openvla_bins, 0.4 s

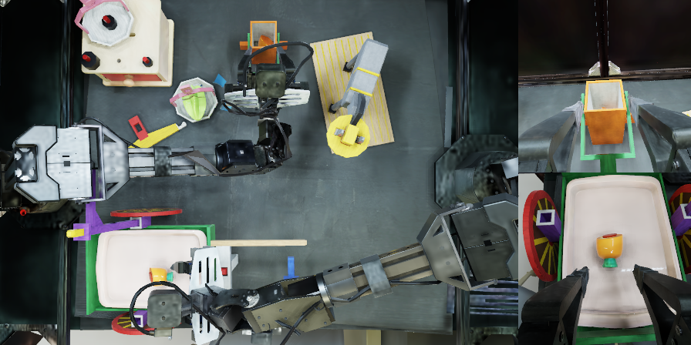R -151 200 702, -70 3 71, 0 -100 3, 44. L 10 -230 730, -3 -96 29, 100 -2 1, 45. Camera 852, -1 -3 -100

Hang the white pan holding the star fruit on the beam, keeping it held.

128 128 128 128 128 128 192 94 129 108 105 76 134 195
